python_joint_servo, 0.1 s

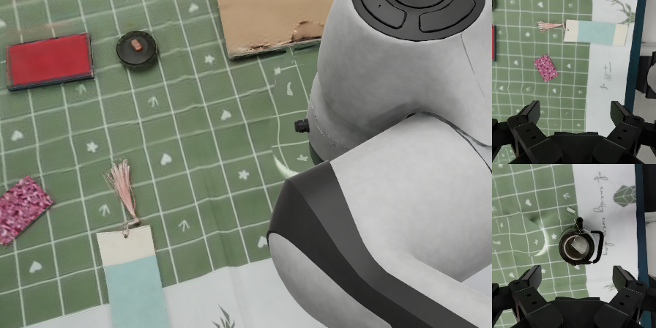R joints 9 -36 14 -168 10 133 68, 291 -137 190, 1 -1 -100, -99 16 -1, 85. L joints 0 -40 0 -152 -1 112 44, 334 248 312, 0 -2 -100, -100 -3 0, 85. Camera 120 10 783, 35 -10 -93, -29 -96 0
right.servo_j([0.163, -0.625, 0.247, -2.932, 0.183, 2.318, 1.188])
right.gripper.move(0.085)
left.servo_j([0.002, -0.703, 0.007, -2.662, -0.017, 1.963, 0.772])
left.gripper.move(0.085)

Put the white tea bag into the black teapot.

right.servo_j([0.161, -0.605, 0.249, -2.923, 0.190, 2.321, 1.185])
